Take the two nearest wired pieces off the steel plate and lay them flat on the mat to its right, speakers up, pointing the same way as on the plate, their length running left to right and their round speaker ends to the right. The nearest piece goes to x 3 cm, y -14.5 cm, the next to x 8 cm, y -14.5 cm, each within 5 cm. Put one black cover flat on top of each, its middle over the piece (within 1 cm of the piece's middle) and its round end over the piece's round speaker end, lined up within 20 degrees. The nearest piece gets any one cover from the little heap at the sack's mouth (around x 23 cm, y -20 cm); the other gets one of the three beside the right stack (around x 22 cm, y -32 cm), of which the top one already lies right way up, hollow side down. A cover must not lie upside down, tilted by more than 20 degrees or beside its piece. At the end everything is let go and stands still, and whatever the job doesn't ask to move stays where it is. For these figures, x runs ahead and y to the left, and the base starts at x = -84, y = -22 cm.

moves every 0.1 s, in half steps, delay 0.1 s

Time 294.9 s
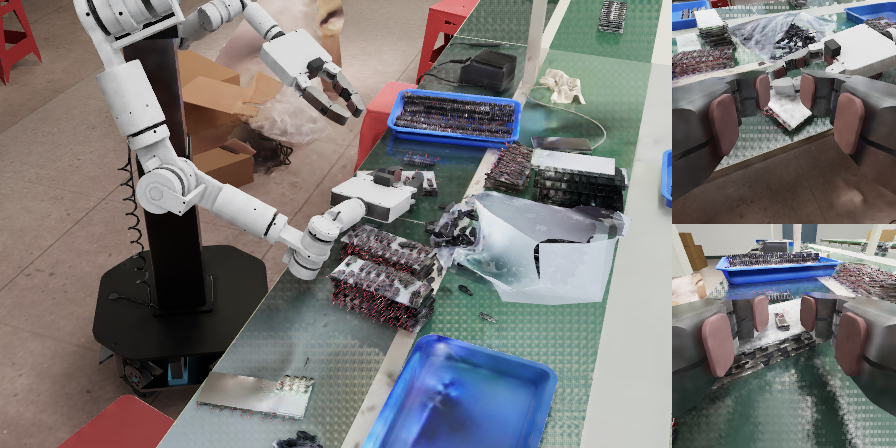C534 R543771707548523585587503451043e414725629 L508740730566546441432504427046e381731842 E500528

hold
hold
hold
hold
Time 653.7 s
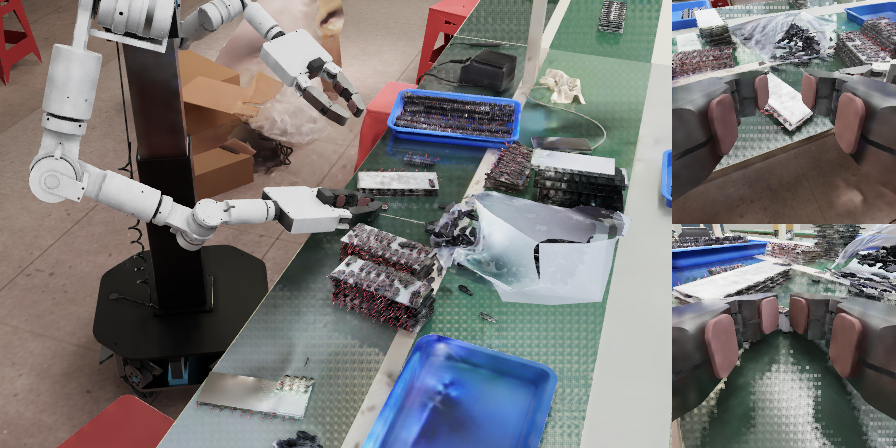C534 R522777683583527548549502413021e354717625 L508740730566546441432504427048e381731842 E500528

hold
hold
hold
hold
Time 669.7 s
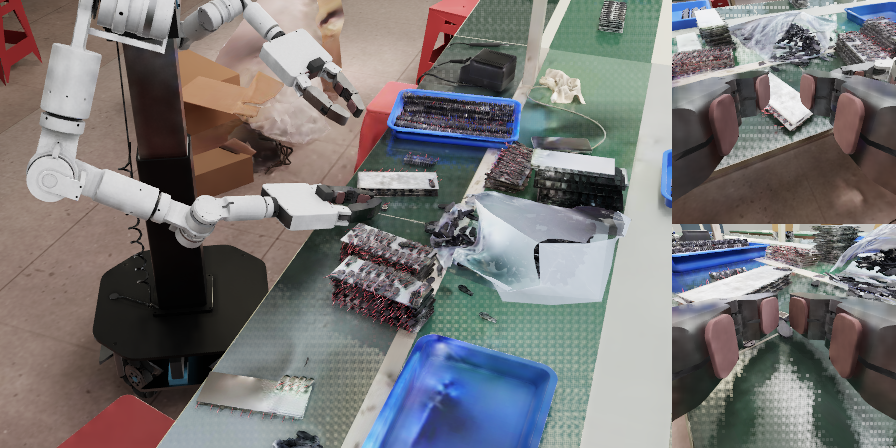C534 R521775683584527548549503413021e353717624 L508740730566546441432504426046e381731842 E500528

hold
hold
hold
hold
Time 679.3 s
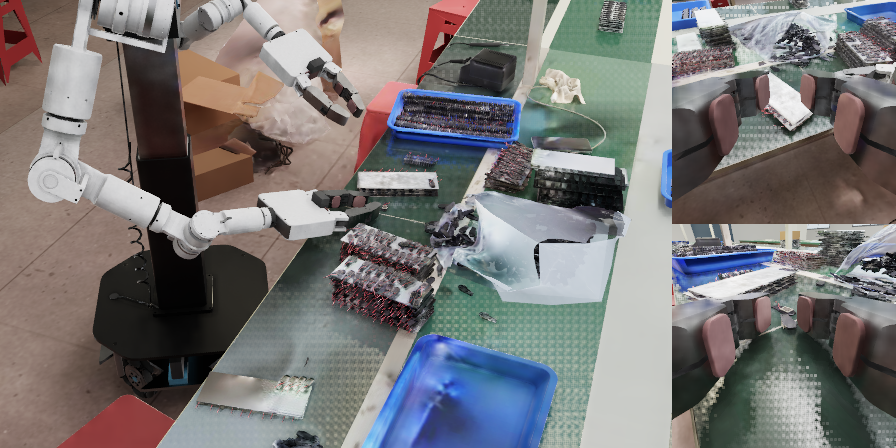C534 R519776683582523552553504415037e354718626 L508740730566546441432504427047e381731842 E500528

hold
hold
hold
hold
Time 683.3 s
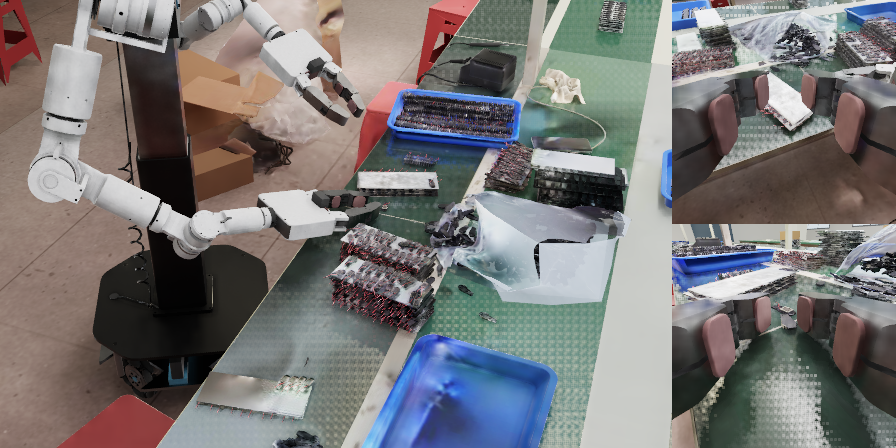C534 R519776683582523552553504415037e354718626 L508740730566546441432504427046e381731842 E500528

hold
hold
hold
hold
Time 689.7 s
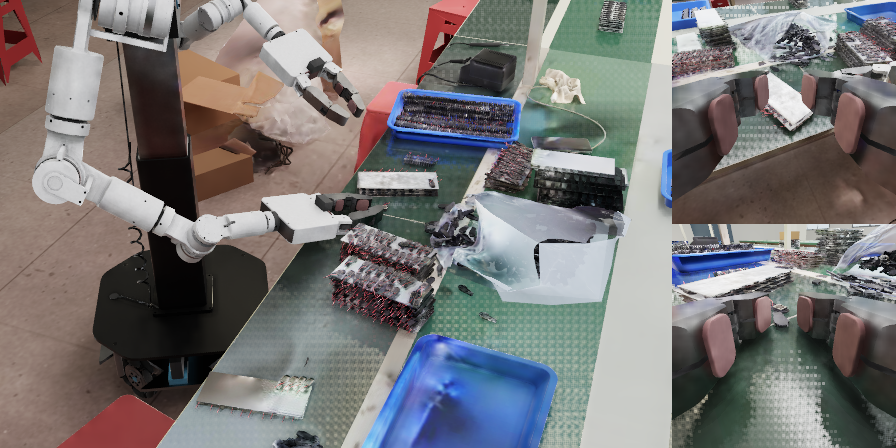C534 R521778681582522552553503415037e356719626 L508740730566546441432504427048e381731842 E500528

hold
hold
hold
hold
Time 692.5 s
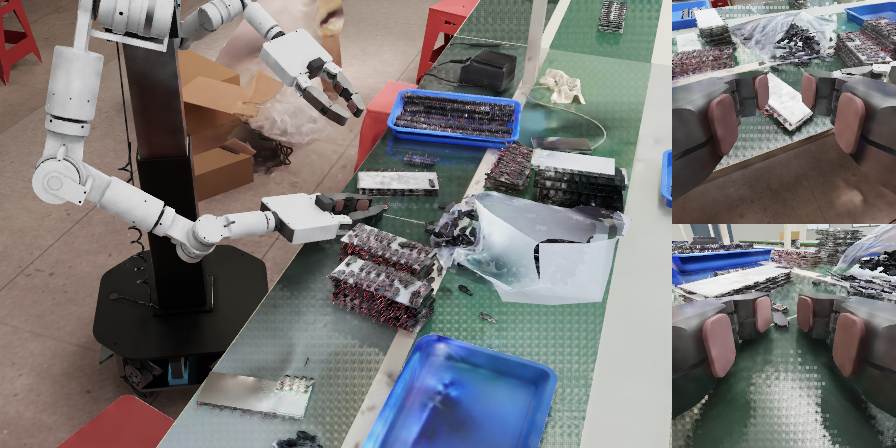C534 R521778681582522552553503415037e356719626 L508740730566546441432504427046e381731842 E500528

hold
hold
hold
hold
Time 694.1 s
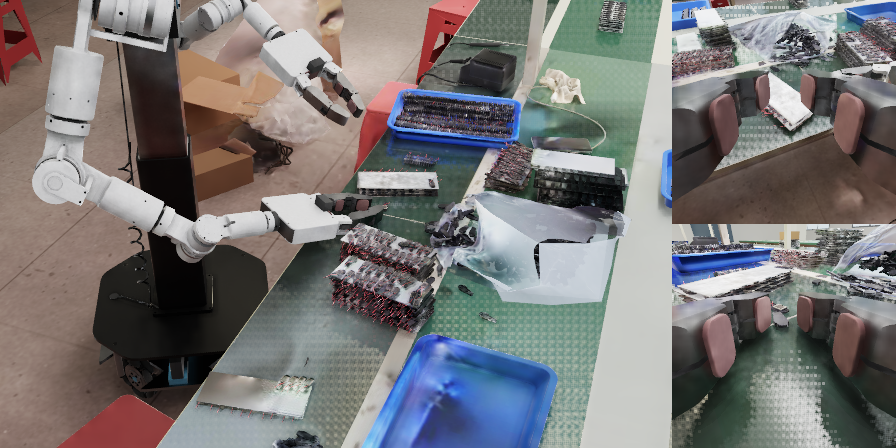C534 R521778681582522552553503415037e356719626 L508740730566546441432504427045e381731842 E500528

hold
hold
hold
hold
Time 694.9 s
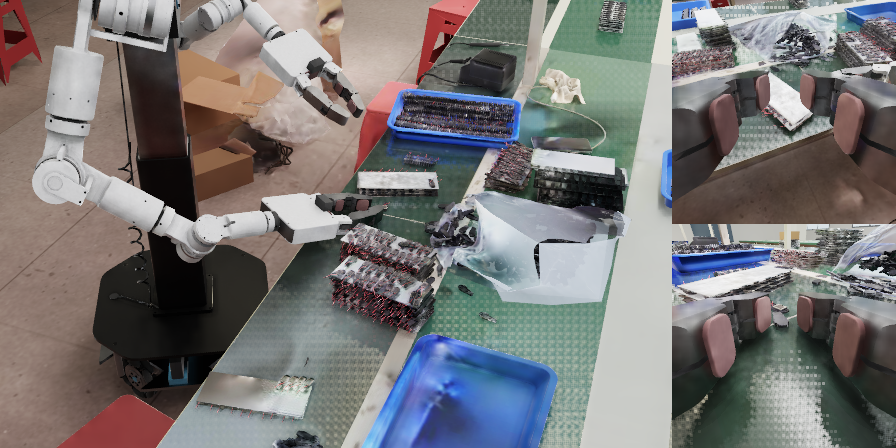C534 R521778681582522552553503415037e356719626 L508740730566546441432504427045e381731842 E500528

hold
hold
hold
hold
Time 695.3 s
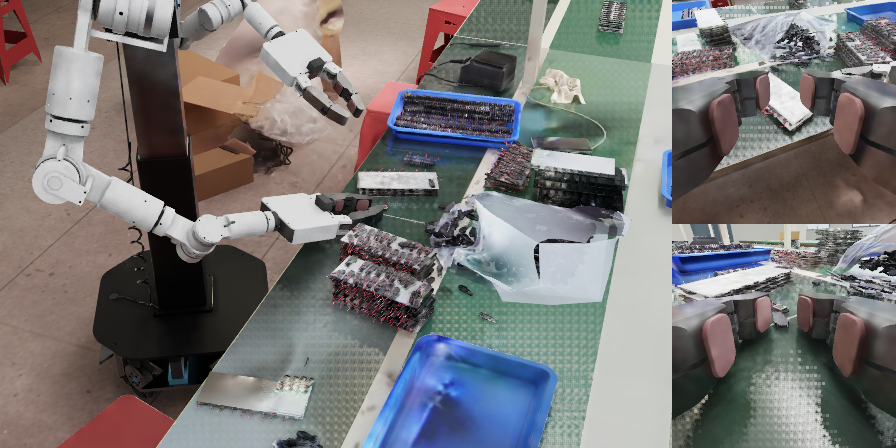C534 R521778681582522552553503415037e356719626 L508740730566546441432504427045e381731842 E500528

hold
hold
hold
hold
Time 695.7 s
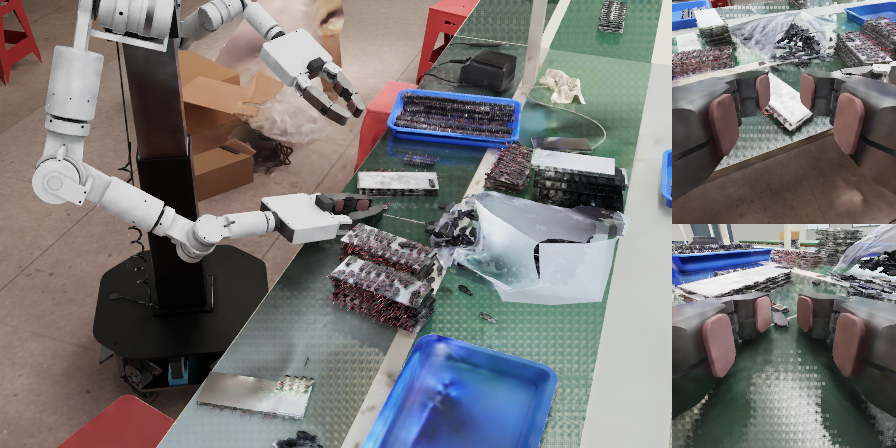C534 R521778681582522552553503415037e356719626 L508740730566546441432504427046e381731842 E500528

hold
hold
hold
hold
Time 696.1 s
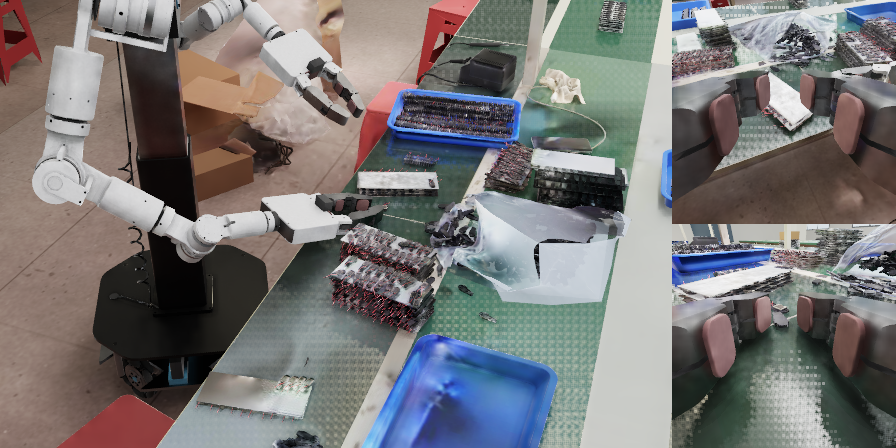C534 R521778681582522552553503415037e356719626 L508740730566546441432504427046e381731842 E500528

hold
hold
hold
hold
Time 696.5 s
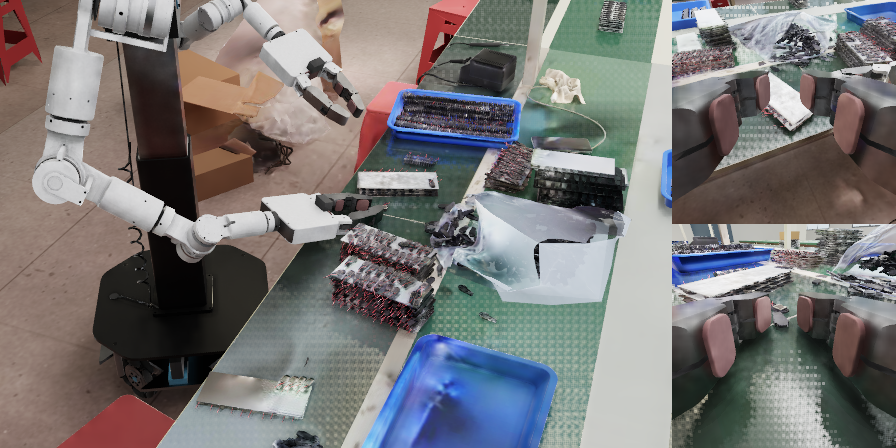C534 R521778681582522552553503415037e356719626 L508740730566546441432504427046e381731842 E500528

hold
hold
hold
hold
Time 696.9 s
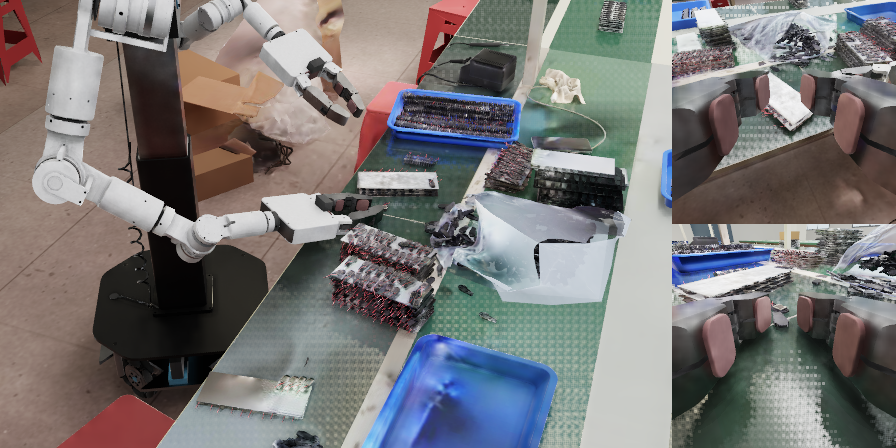C534 R521778681582522552553503415037e356719626 L508740730566546441432504427047e381731842 E500528

hold
hold
hold
hold
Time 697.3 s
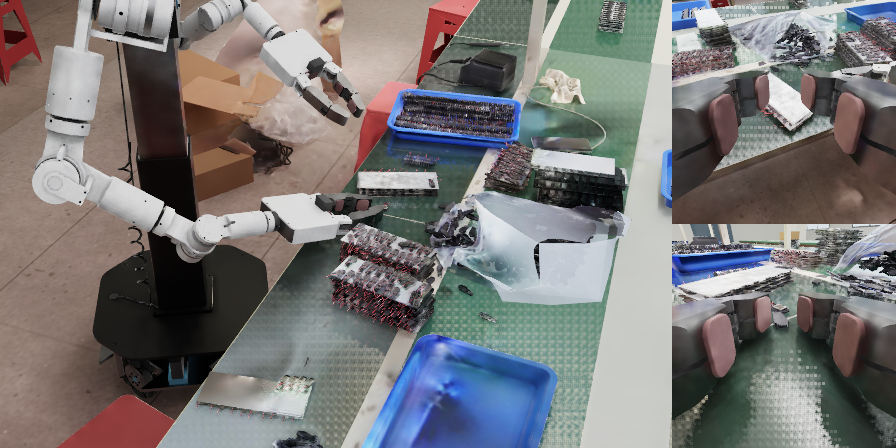C534 R521778681582522552553503415037e356719626 L508740730566546441432504427046e381731842 E500528

hold
hold
hold
hold
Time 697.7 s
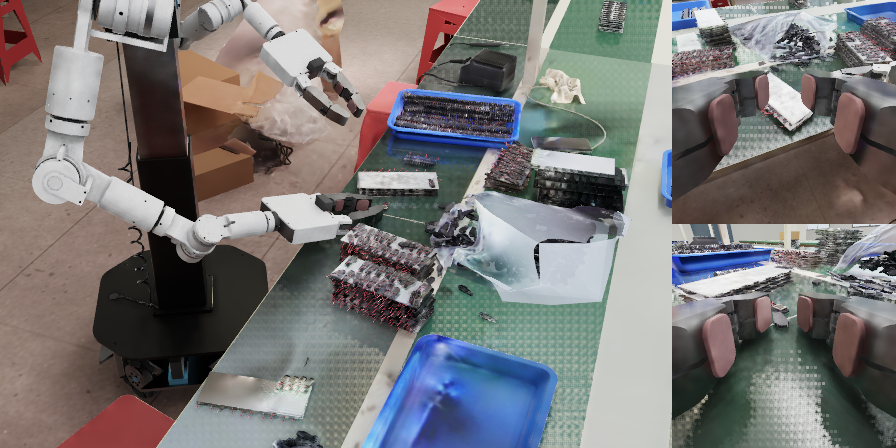C534 R521778681582522552553503415037e356719626 L508740730566546441432504427047e381731842 E500528

hold
hold
hold
hold
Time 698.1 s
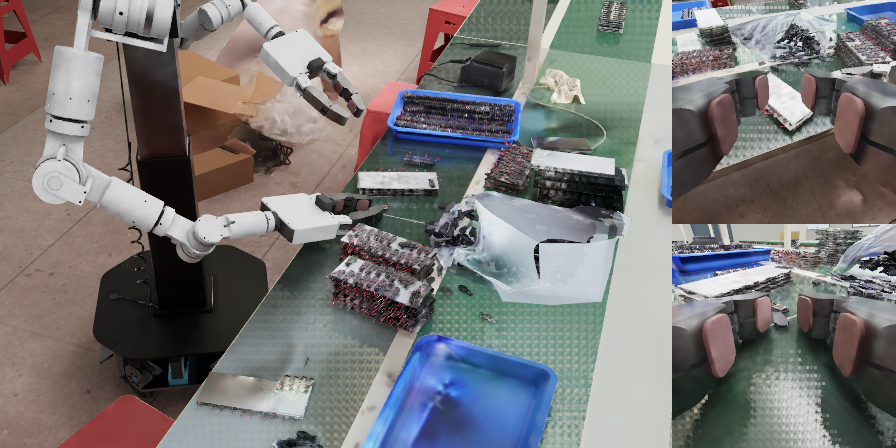C534 R521778681582522552553503415037e356719626 L508740730566546441432504427048e381731842 E500528

hold
hold
hold
hold
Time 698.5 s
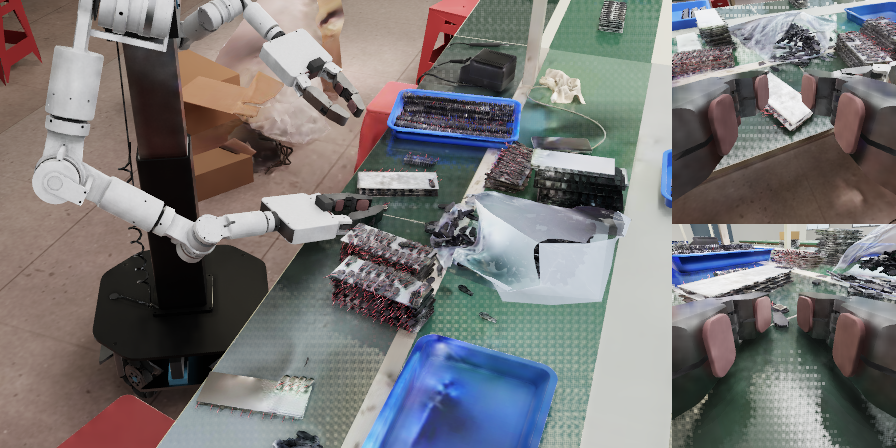C534 R521778681582522552553503415037e356719626 L508740730566546441432504427048e381731842 E500528

hold
hold
hold
hold
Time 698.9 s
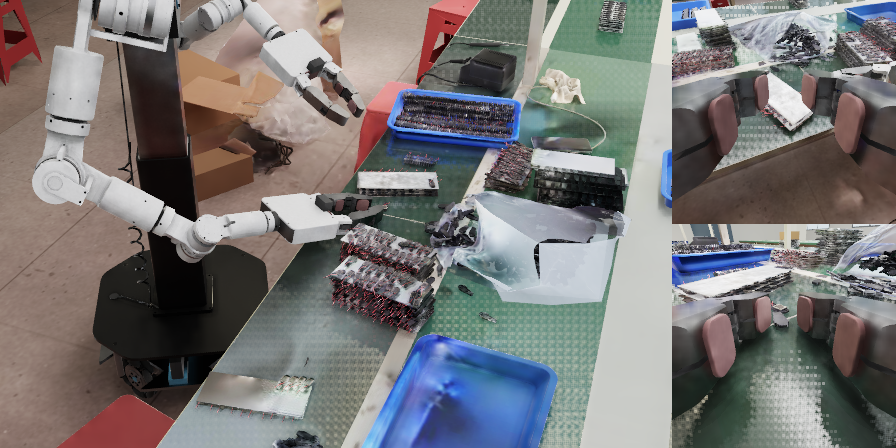C534 R521778681582522552553503415037e356719626 L508740730566546441432504427048e381731842 E500528

hold
hold
hold
hold
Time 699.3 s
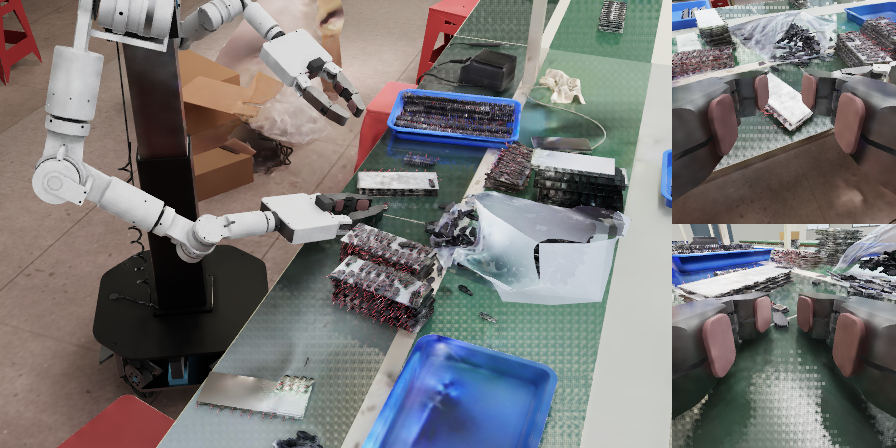C534 R521778681582522552553503415037e356719626 L508740730566546441432504427048e381731842 E500528

hold
hold
hold
hold
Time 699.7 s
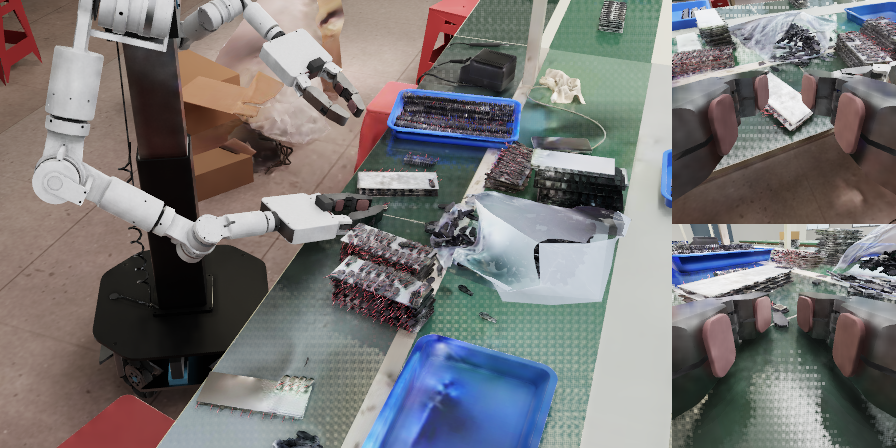C534 R521778681582522552553503415037e356719626 L508740730566546441432504427047e381731842 E500528

hold
hold
hold
hold
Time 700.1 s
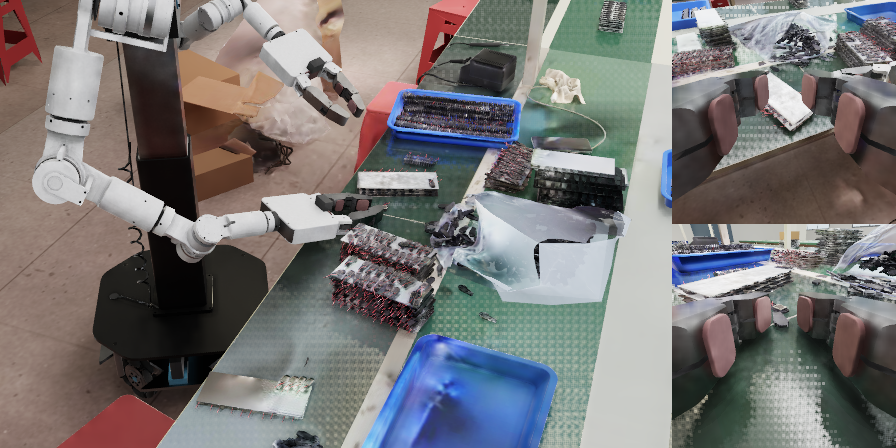C534 R521778681582522552553503415037e356719626 L508740730566546441432504427047e381731842 E500528

hold
hold
hold
hold
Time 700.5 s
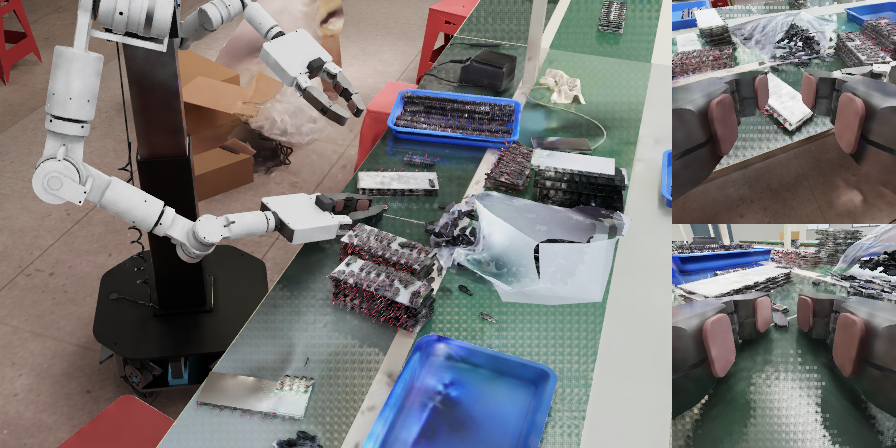C534 R521778681582522552553503415037e356719626 L508740730566546441432504427047e381731842 E500528

hold
hold
hold
hold
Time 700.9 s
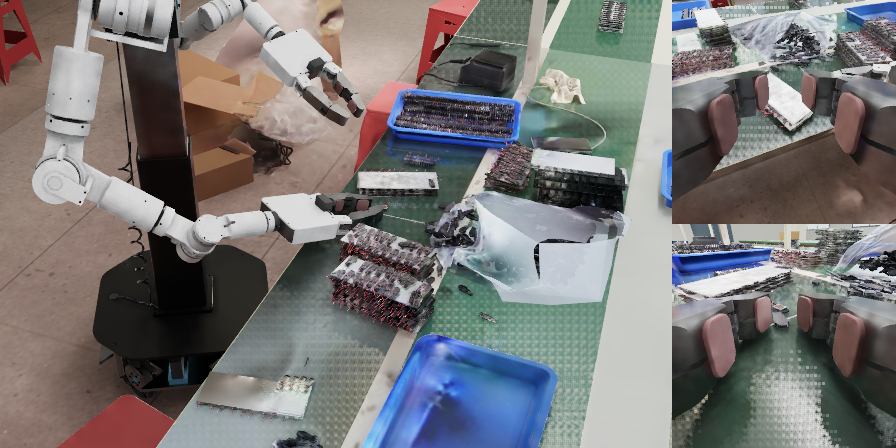C534 R521778681582522552553503415037e356719626 L508740730566546441432504427046e381731842 E500528

hold
hold
hold
hold
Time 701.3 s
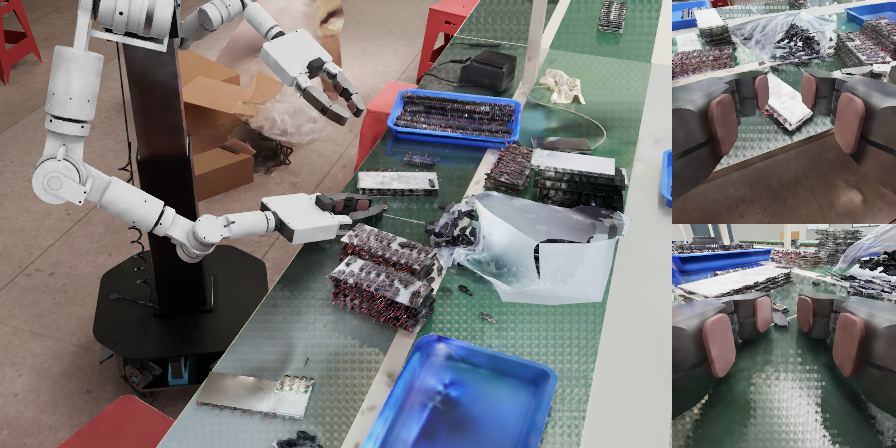C534 R521778681582522552553503415037e356719626 L508740730566546441432504427046e381731842 E500528

hold
hold
hold
hold
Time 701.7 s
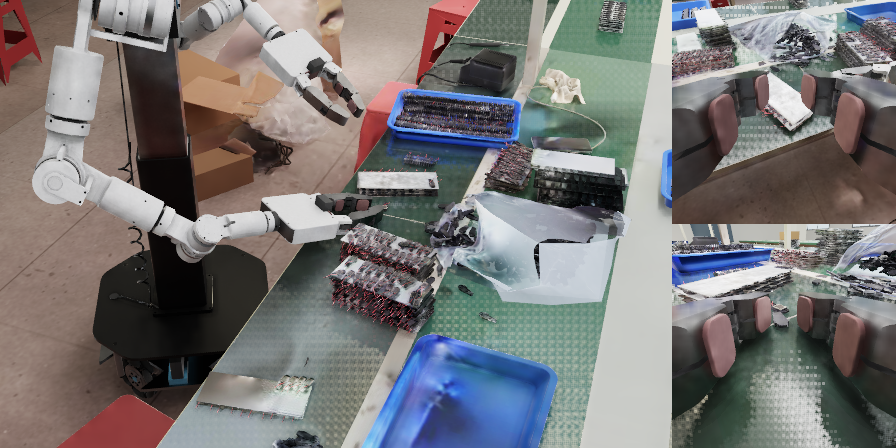C534 R521778681582522552553503415037e356719626 L508740730566546441432504427046e381731842 E500528

hold
R502500502
R502500502
R501498504
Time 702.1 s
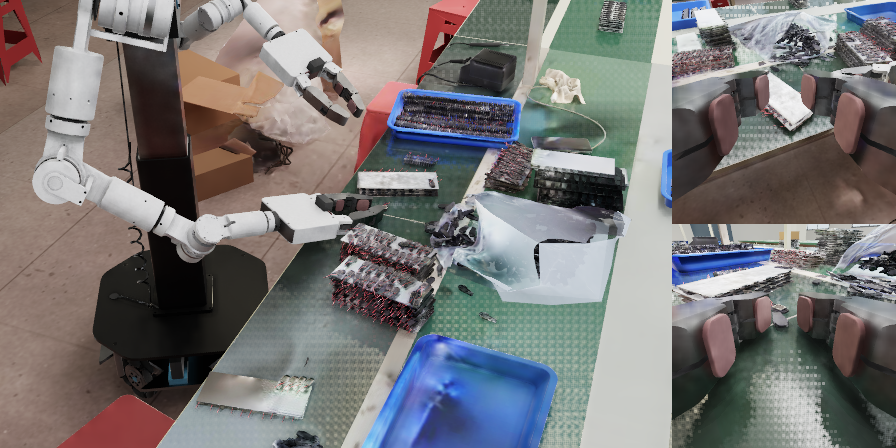C534 R521778681582522552553503415037e356719626 L508740730566546441432504427045e381731842 E500528

R501498506
R501500506
R499500504
R500500502
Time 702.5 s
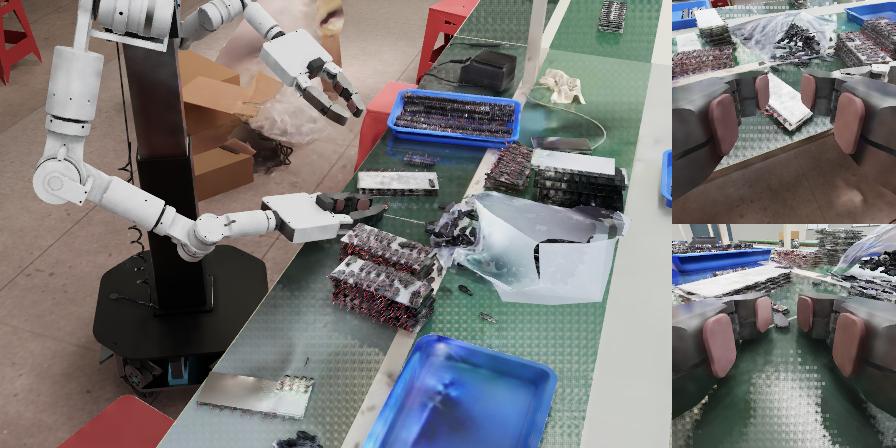C534 R521778682583522552553503415037e356719626 L508740730566546441432504427045e381731842 E500528

R500502502
hold
hold
hold
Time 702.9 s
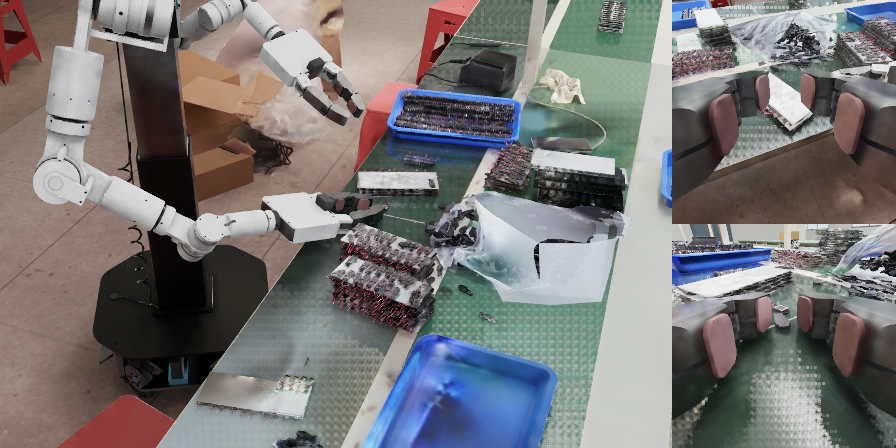C534 R521778682583522552553503415037e356719626 L508740730566546441432504427045e381731842 E500528

hold
hold
hold
hold
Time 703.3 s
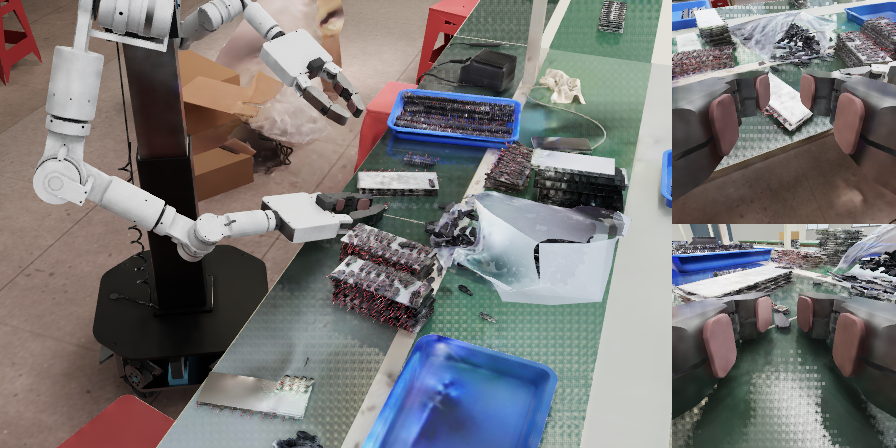C534 R521778682583522552553503415037e356719626 L508740730566546441432504427045e381731842 E500528

hold
hold
hold
hold
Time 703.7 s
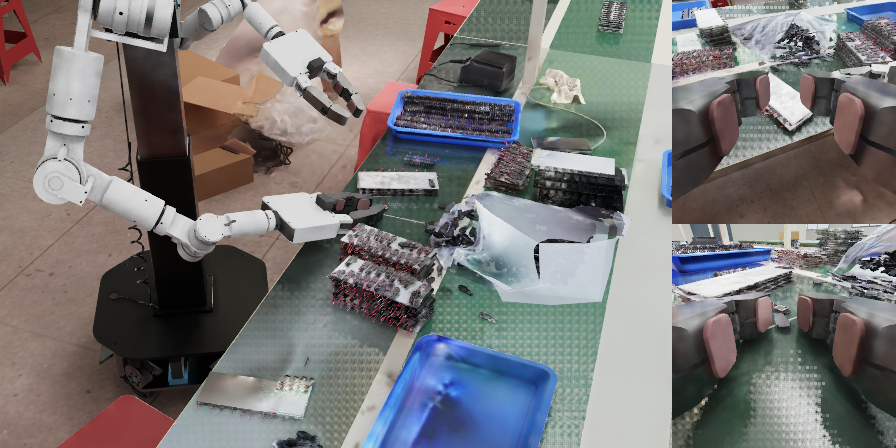C534 R521778682583522552553503415037e356719626 L508740730566546441432504427045e381731842 E500528

hold
hold
hold
hold
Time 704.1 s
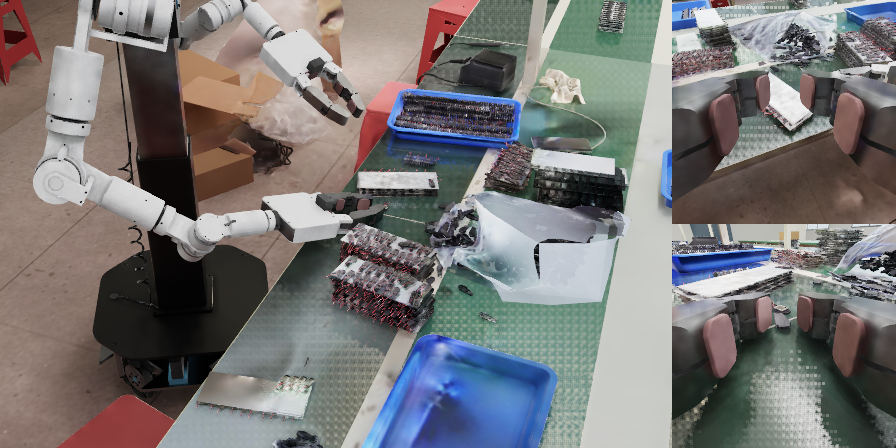C534 R521778682583522552553503415037e356719626 L508740730566546441432504427045e381731842 E500528

hold
hold
hold
hold
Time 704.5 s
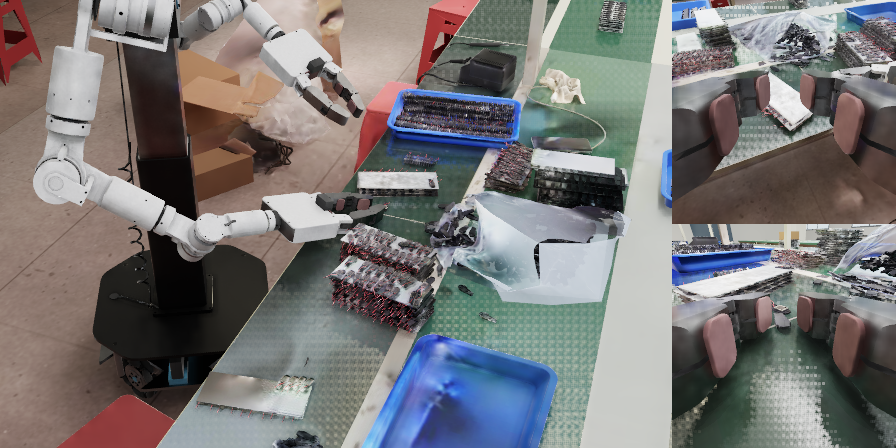C534 R521778682583522552553503415037e356719626 L508740730566546441432504427046e381731842 E500528

hold
hold
hold
hold
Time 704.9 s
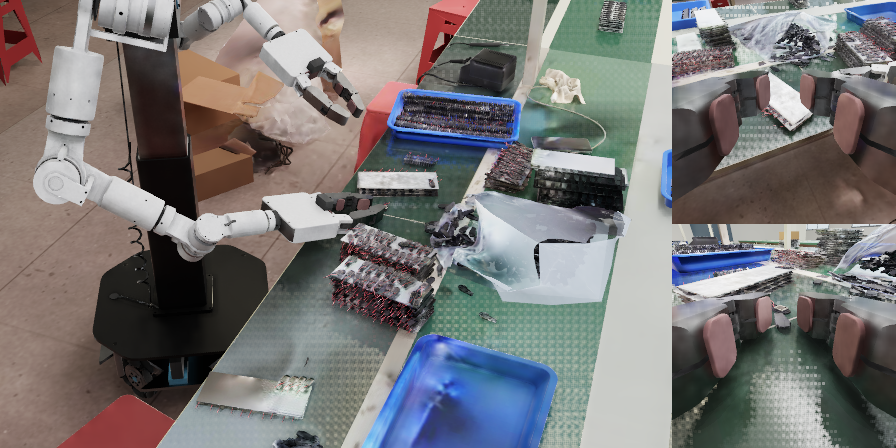C534 R521778682583522552553503415037e356719626 L508740730566546441432504427046e381731842 E500528

hold
hold
hold
hold
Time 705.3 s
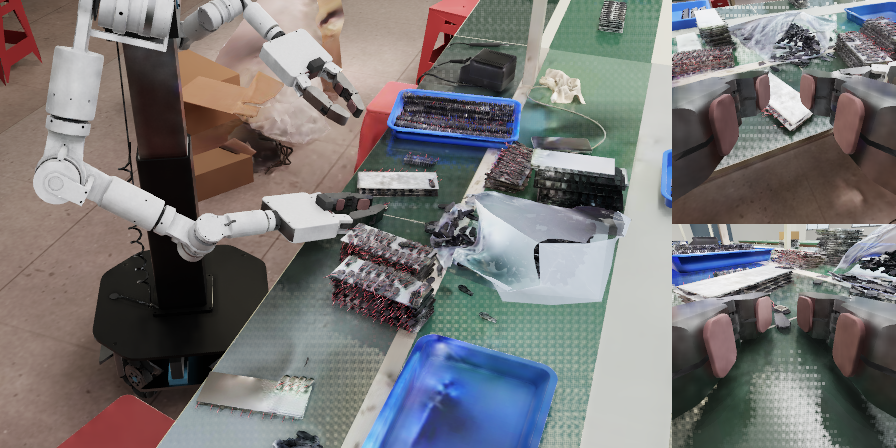C534 R521778682583522552553503415037e356719626 L508740730566546441432504427046e381731842 E500528

hold
hold
hold
hold
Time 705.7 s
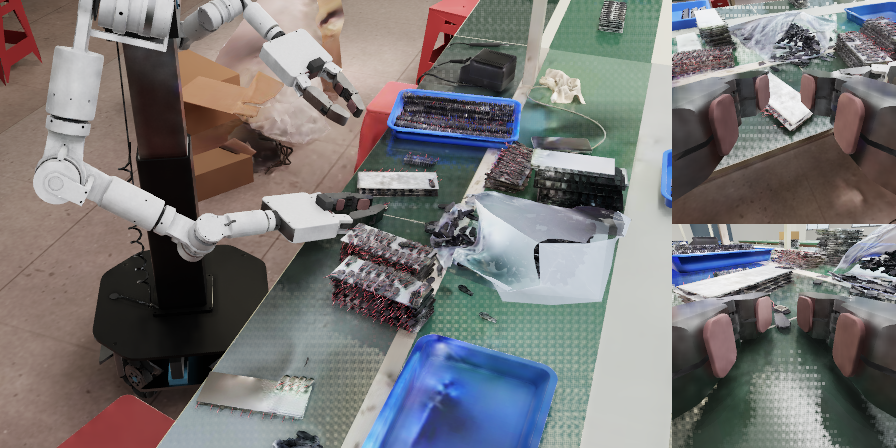C534 R521778682583522552553503415037e356719626 L508740730566546441432504427047e381731842 E500528

hold
hold
hold
hold
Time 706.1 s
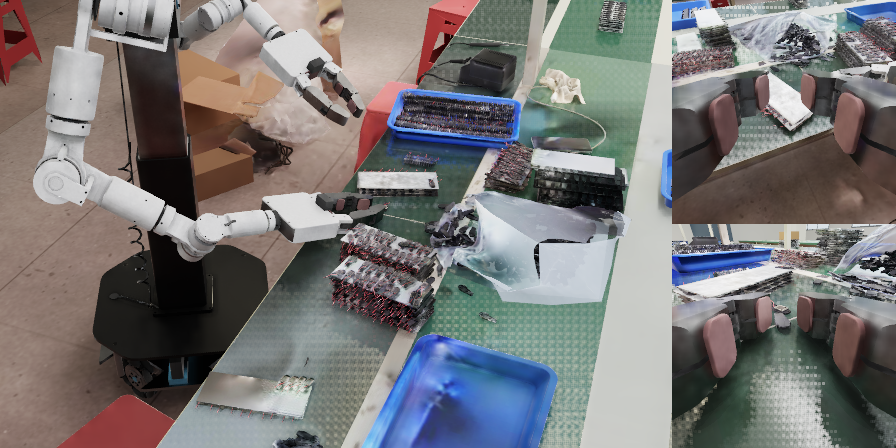C534 R521778682583522552553503415037e356719626 L508740730566546441432504427046e381731842 E500528

hold
hold
hold
hold
